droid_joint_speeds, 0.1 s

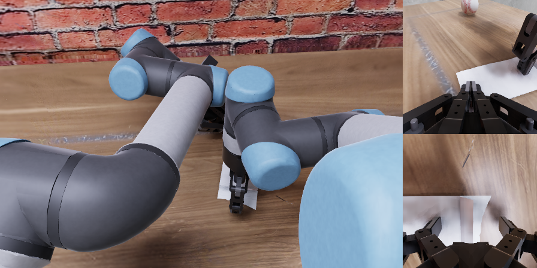R joints -176 -58 103 -132 -89 109, 581 -73 13, -5 1 -100, -96 27 5, 85. L joints -200 -20 41 -90 -146 115, 737 -96 23, -47 -71 -52, -83 56 -1, 1. Camera 93 60 799, 63 -8 -77, -12 -99 0

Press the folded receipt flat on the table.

[0.01, -0.04, 0.07, -0.04, 0.00, 0.01, 0.00, 0.00, 0.00, -0.01, 0.00, 0.00, 0.00, 1.00]
